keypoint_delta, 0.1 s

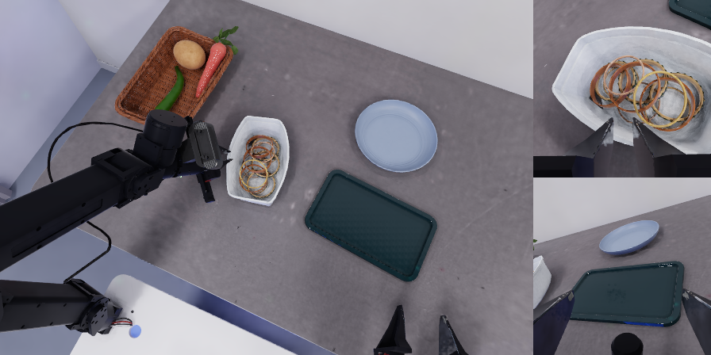R 262 646 -5, 13 18 97, 93 32 -18, 88. L -88 669 309, 62 68 39, 28 28 -92, 15. Camera 784, 0 93 36, 100 0 0

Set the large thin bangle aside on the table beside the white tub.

L508503506494511489495508498
